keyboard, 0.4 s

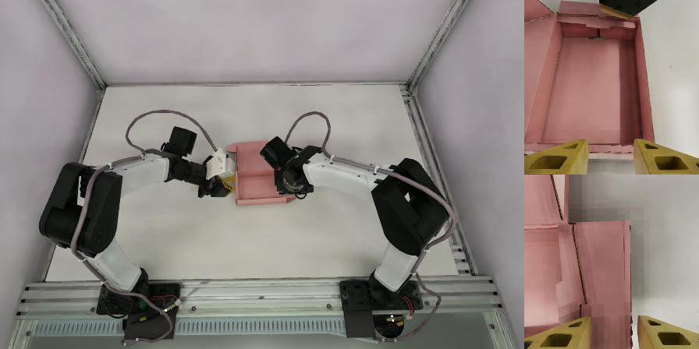R 87 804 413, 4 94 33, 100 -5 2, 24. L -87 777 403, 81 59 2, 6 -5 -100, 24. Camera 852, 0 87 49, 100 0 0

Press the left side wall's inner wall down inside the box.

R> r5 w1 i1 z6 L> d33 f2 s15 e1 j1 z15
